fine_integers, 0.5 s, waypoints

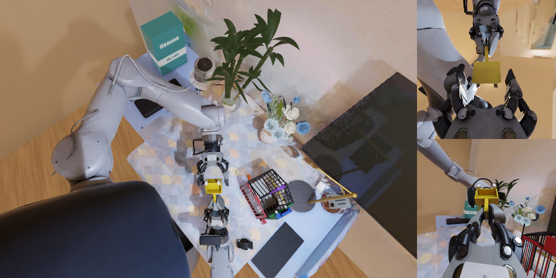R 281 42 257, 23 75 62, 90 -41 16, 8. L 293 82 292, -38 -90 -22, 89 -42 17, 83. Camera 230 -11 1020, 15 33 -93, 91 -41 0
28102,4196,25666,-7955,-7271,-19155,807,29339,8216,29249,17451,9562,-12402,8328

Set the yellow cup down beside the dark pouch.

27334,9956,23079,-9356,-7928,-18423,0,30173,13851,29317,17905,9545,-12279,4308
